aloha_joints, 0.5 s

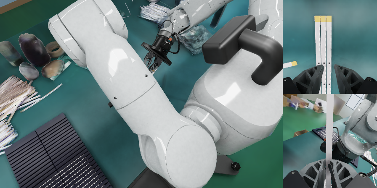R joints -153 36 122 -111 48 -45 27, 300 -27 214, -20 92 -34, 82 34 46, 9. L joints 144 92 -108 -110 -12 -13 -18, 330 90 38, 0 0 -100, 0 100 0, 18. Camera -9 310 798, 36 -36 -86, -71 -71 0
[2.513, 1.607, -1.893, -1.922, -0.209, -0.221, -0.311, 0.23, -2.664, 0.630, 2.125, -1.940, 0.830, -0.786, 0.465, 0.11]

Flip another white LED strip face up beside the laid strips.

[2.513, 1.607, -1.893, -1.922, -0.209, -0.221, -0.311, 0.23, -2.703, 0.330, 2.193, -1.945, 0.978, -0.934, 0.527, 0.00]
